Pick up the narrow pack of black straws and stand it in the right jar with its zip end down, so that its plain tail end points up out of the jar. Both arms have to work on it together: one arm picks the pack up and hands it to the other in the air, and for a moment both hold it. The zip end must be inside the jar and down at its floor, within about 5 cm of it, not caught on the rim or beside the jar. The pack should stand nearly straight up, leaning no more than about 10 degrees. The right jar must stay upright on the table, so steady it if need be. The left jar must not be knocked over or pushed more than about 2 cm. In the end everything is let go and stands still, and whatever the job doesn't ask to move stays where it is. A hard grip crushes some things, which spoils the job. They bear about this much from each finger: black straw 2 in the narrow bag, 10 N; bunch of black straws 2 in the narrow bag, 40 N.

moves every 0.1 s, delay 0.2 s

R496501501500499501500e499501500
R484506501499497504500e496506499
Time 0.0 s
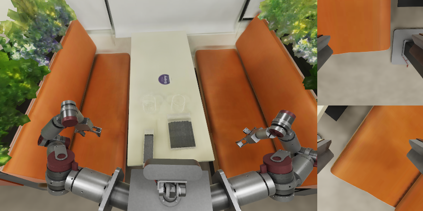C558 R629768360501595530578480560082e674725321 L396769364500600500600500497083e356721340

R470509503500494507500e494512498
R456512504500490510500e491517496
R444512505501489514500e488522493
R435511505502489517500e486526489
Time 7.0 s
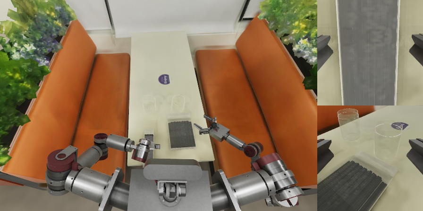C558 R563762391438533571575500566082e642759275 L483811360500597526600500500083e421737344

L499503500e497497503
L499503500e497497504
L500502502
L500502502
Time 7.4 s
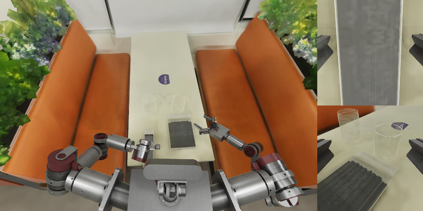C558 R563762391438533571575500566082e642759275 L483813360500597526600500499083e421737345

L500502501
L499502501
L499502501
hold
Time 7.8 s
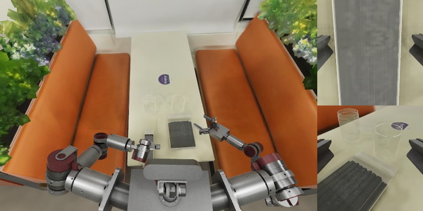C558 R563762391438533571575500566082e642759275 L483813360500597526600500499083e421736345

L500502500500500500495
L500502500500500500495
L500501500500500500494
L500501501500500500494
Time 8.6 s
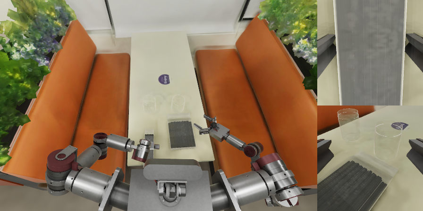C558 R563762391438533571575500566082e642759275 L483814361500597526600500500073e420737345

L500500500500500500495
L501486500500499499495
L501472501499499499507
L503463503495495496500
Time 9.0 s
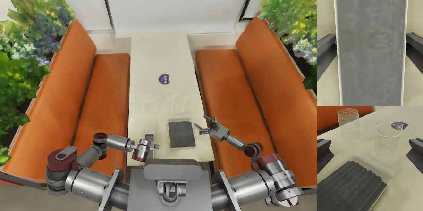C558 R563762391438533571575500566082e642759275 L482811360500597525600500500071e420735346

L506459505492490494500
L507462508491488493500
L510466508490487492500
L511469509490487492500
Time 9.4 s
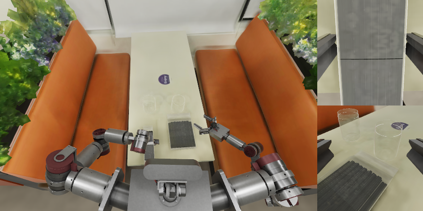C558 R563762391438533571575500566082e642759275 L484797362505599515599493512071e421730350

L512469511490488492500
L512470512490488492500
L513471513490488492500
L514471513490488492500
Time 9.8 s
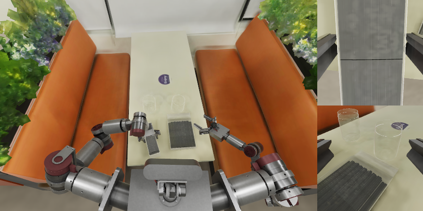C558 R563762391438533571575500566082e642759275 L489783366515599499593486535071e421723354

L514471513490487493500
L514471513490487493500
L515470513491488492500e497480509
L515470514491488492500e496480509
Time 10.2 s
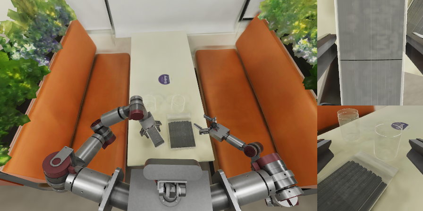C558 R563762391438533571575500566082e642759275 L495771371527596487582484554071e421716358

L513470514490487492500
L513471514490487492500
L513471513490488492500
L514471513490488492500
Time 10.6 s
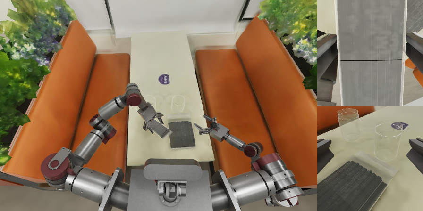C558 R563762391438533571575500566082e642759275 L500761375538590480570485569071e421710360

L514471514490488492500
L514470513490487493500
L514470513490487493500
L513473512491489492500
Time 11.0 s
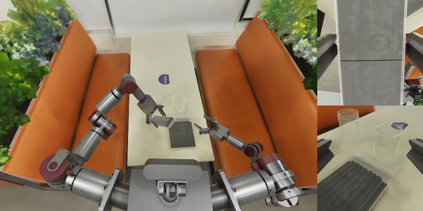C558 R563762391438533571575500566082e642759275 L506749381552582475554491584071e421705362

L511475512492490493500
L508480509493492495500
L507484507495494496500
L504492504498497498500
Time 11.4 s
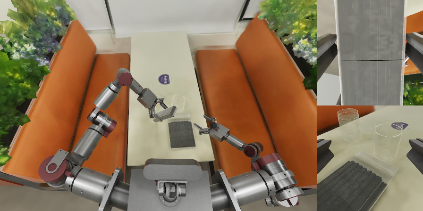C558 R563762391438533571575500566082e642759275 L511739385563573474540498591071e421701363

L501498501
hold
hold
R491491498501496502500
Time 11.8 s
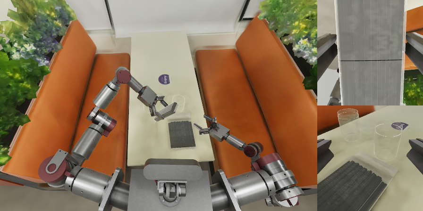C558 R562762391437533570574500567082e643759276 L512737386565571474538500593071e421700363

R482481495503493504500
R473472494504490506500
R467467492505488508500
R465463492506487508500
R464463492505487508500
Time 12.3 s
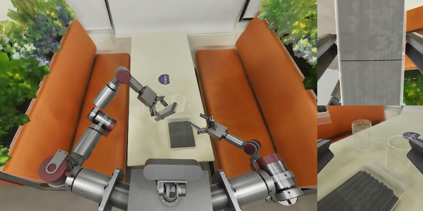C558 R550751387424523561563501578082e642760283 L512737386565571474538500593071e421700363

R464462492505487508500
R464462491505488509500
R467465492505489508500
R470468493505489507500
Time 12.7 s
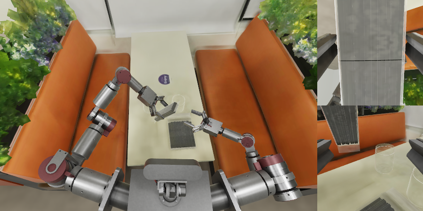C558 R537738385413511549549501587082e639761292 L512737386565571474538500593071e421700363

R476474494504491506500
R482480496503493505500
R491489498501497502500
R497496499
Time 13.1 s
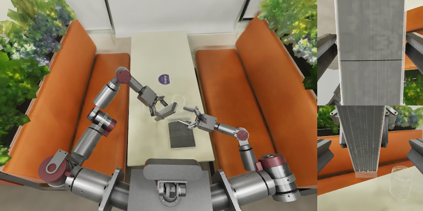C558 R527727382407500537537500593082e634761301 L512737386565571474538500593071e421700363

hold
hold
hold
R495495500
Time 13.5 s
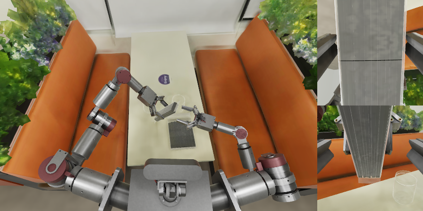C558 R526726382407500536536500593082e632761303 L512737386565571474538500593071e421700363

R489491501
R487488501
R487487502
R487487503
R487487504
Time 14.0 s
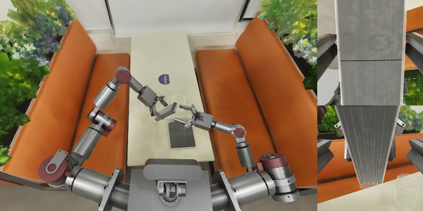C558 R521722383407500537537501593082e629761307 L512737386565571474538500593071e421700363

R489489503
R492491503
R495495502501500500495
R497497501501500500495
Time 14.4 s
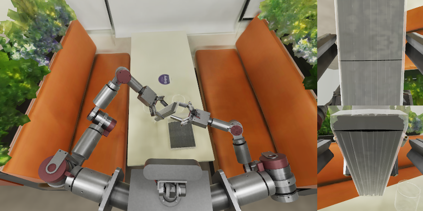C558 R517717384407500536536500593081e626760311 L512737386565571474538500593071e421700363

R499499500500500500494
R500500500500500500494
R500500500500500500494
R500500500500500500494
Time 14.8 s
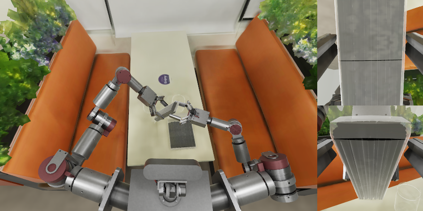C558 R516717384407500536536499593075e625760312 L512737386565571474538500593071e421700363

R500500500500500500494
R500500500500500500494
R500500500500500500495
R500500500500500500495 L500500500500500500514
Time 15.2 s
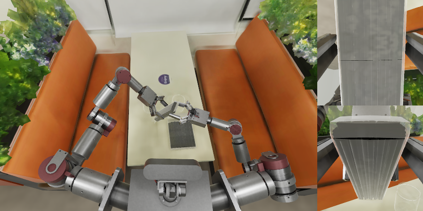C558 R516717384407500537537499593071e625760312 L512737386565571474538500593071e421700363

R500500500500500500507 L500500500500500500511
L500500500500500500508
hold
hold
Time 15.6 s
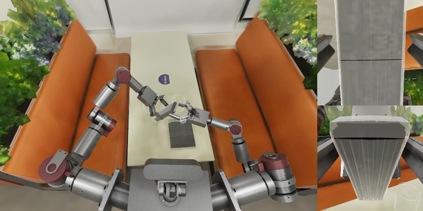C558 R516717384407500537537499593071e625760312 L512737386565571474538500593081e420700363

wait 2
L490489504
L480479507
L469469507
L462463506
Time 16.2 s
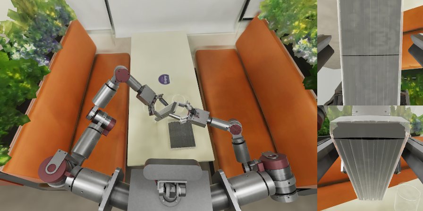C558 R516717384407500537537499593071e625760312 L509733387565571474537500593081e418698364

L461465503
L462469498
L469477497
L477483498
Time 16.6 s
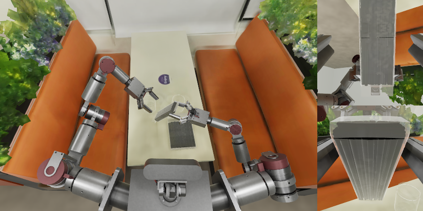C558 R516717384407500537537499593071e625760312 L493719388565571474537500593081e411691366

L488491498
L497497500
hold
hold
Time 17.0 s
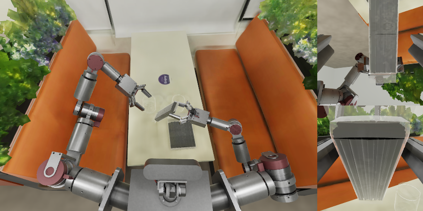C558 R516717384407500537537499593071e625760312 L487715388565571474537499593081e406689366

hold
R500500504500501500500e498500501
R501502514500503498500e494498506
R502503527501505495500e489495514
R505503540501507493500e485492521
R508503550500509492500e481488525
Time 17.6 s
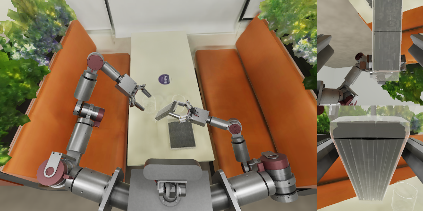C558 R517719393409505542541497591071e621758317 L487715388565571474537499593081e406689366

R511502557499511491500e477485528
R513501560498512490500e475481530
R516500560496513491500e474478531
R519499556494513492500e474475529
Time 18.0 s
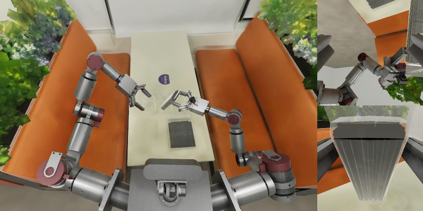C558 R522721414417517554554494584071e614753326 L487715388565571474537499593081e406689366

R520499550493512492500e474473528
R518498543492512493500e476472525
R517498534492511494500e478472522
R514497525492508495500e481474518
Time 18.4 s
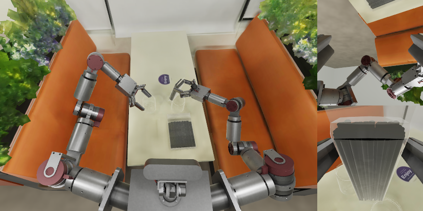C558 R533723437434535566570497572071e603741338 L487715388565571474537499593081e406689366

R512498518493507496500e484477514
R508497512495505497500e488483509
R504498507497503498500e493490505
R501498502e498496502
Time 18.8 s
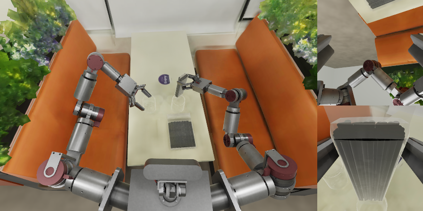C558 R537723444441544568576499565071e598734343 L487715388565571474537499593081e406689366

hold
hold
hold
hold
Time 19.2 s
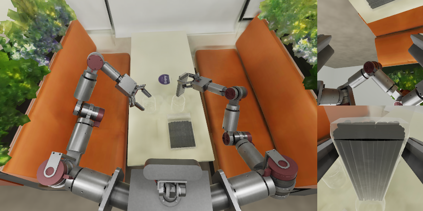C558 R538722444442545568576500565071e597733344 L487715388565571474537499593081e406689366

R500506499
R501512498500500501500
R501515497
R501513497501499501500
R501513498
R501515499
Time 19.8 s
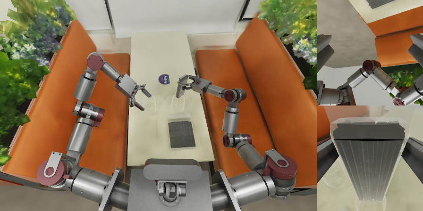C558 R538727444442544568576500565071e598736342 L487715388565571474537499593081e406689366

R500515500
R500514500
R501514499
R501515499
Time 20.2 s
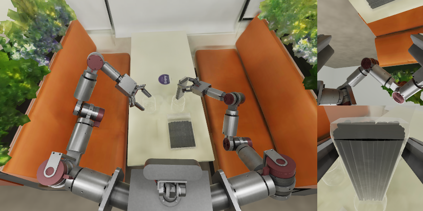C558 R538732444442543569576500565071e599740339 L487715388565571474537499593081e406689366

R500515499
R500515499
R500515499
R500515499
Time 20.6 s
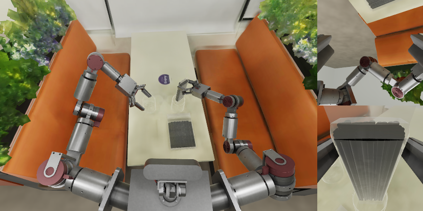C558 R539739444442543569576500565071e599743335 L487715388565571474537499593081e406689366

R500515499
R501514499
R501514499
R500515500
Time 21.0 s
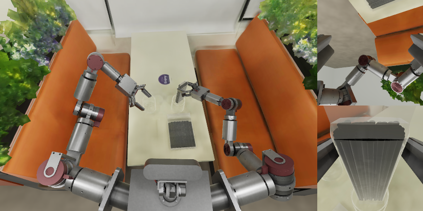C558 R539744443442543569576500565071e600745333 L487715388565571474537499593081e406689366

R500515499
R500514499
R500514499
R500515499
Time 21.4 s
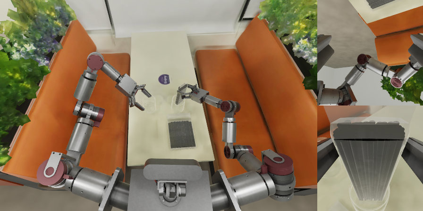C558 R539750443442543569576500565071e601748330 L487715388565571474537499593081e406689366

R500515499
R500513499
R500508499
R500508499
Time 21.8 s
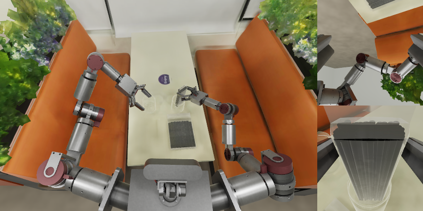C558 R539755443442543569576500565071e601749328 L487715388565571474537499593081e406689366

R500509500
R500509500
R500508499
R500508499
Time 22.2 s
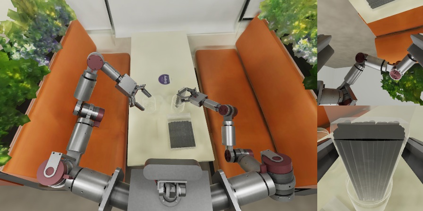C558 R539759443442543569576500565071e602751326 L487715388565571474537499593081e406689366

R500507500
R500506500
R500504499
R500504499
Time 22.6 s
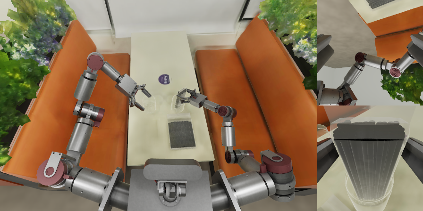C558 R539761443442543569576500565071e602751325 L487715388565571474537499593081e406689366

R500504500
R500504500
R500504500
R500504500
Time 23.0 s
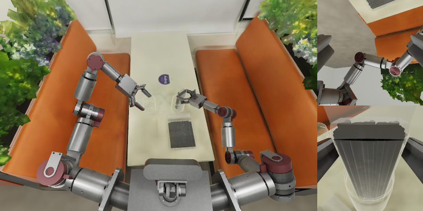C558 R539763443442543569576500565071e602752325 L487715388565571474537499593081e406689366

R500503499
R500503499
R500503500
R500502500
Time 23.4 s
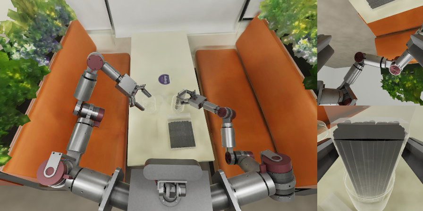C558 R539764443442543569576500565071e602752324 L487715388565571474537499593081e406689366

R500502500
R500503500
R500503500
R500503500
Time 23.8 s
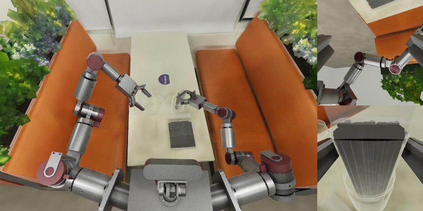C558 R539765443442543569576500565071e602752324 L487715388565571474537499593081e406689366

R500503499
R500502499
R500502500
hold
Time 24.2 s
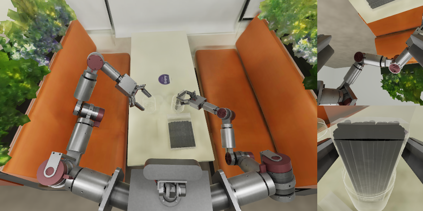C558 R539766443442543569576500565071e602753324 L487715388565571474537499593081e406689366

hold
hold
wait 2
R500501500500500500514
R500501500500500500512
